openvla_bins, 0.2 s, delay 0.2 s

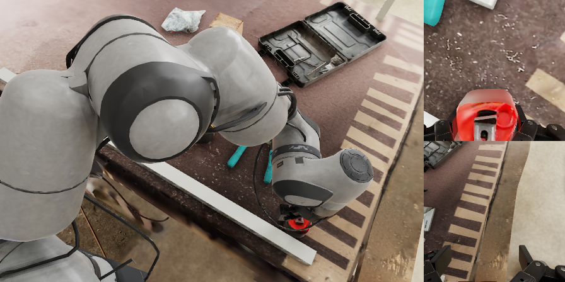R 517 89 526, 10 5 99, 94 32 -11, 88. L 233 218 868, -8 50 86, 100 2 8, 70. Camera 854, 7 -51 -86

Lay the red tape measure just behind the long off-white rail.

128 128 128 128 128 128 255 111 106 114 128 125 124 87
